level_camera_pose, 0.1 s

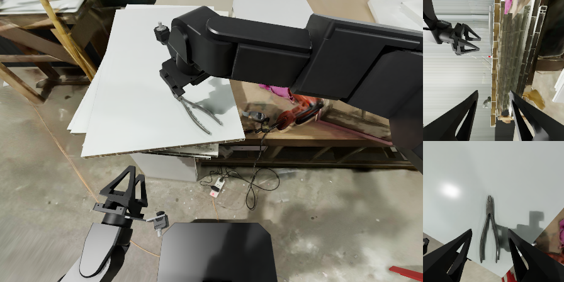R -69 320 347, -24 94 24, 72 0 70, 66. L -182 392 132, 15 0 99, 0 100 0, 56. Base. Camera 524, 0 87 50, 100 0 0
R483580337476594524572500570066 L455598283515500599500600500056 B500500500

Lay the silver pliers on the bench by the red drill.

R481583336475595520571504570066
